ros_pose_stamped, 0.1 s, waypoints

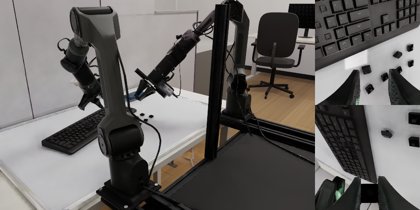R 276 -30 132, 36 61 -71, -86 -8 -51, 15. L 346 97 125, 14 -55 -82, 6 -83 56, 26. Camera -427 667 480, 61 -70 -36, -75 -66 0
right_pose: {position: {x: 0.2763, y: -0.0295, z: 0.1325}, orientation: {x: -0.734, y: 0.560, z: 0.046, w: 0.381}}
right_gripper: {position: 0.0154}
left_pose: {position: {x: 0.3464, y: 0.0973, z: 0.1254}, orientation: {x: 0.954, y: 0.049, z: 0.057, w: 0.290}}
left_gripper: {position: 0.0262}

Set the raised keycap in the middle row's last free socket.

right_pose: {position: {x: 0.2898, y: -0.0219, z: 0.1427}, orientation: {x: -0.699, y: 0.568, z: 0.152, w: 0.408}}
right_gripper: {position: 0.0094}
left_pose: {position: {x: 0.3344, y: 0.0818, z: 0.1493}, orientation: {x: 0.924, y: 0.029, z: 0.079, w: 0.374}}
left_gripper: {position: 0.0270}
